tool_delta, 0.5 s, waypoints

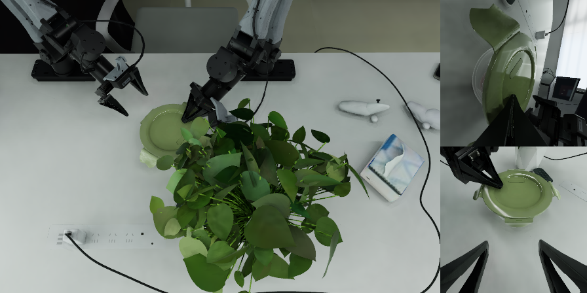R -231 750 524, 65 62 -44, -56 -1 -83, 79. L -85 751 471, -70 55 -46, -50 -83 -23, 0. Camera 834, 1 89 46, 100 -1 0

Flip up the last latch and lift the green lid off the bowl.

R512508518501500500501 L493471500511498496500
